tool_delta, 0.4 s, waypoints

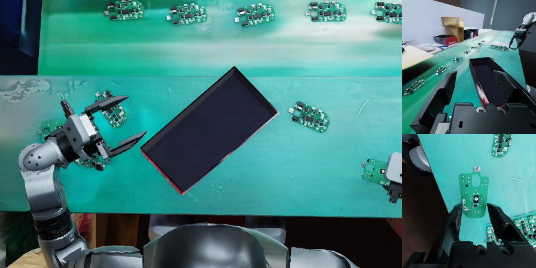R 331 761 -20, -34 94 10, 31 1 95, 43. L -149 680 85, 86 19 47, 49 -3 -87, 66. Camera 849, -4 100 8, 100 4 0

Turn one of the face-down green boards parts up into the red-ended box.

R633502507508559490490 L511517534478514503499
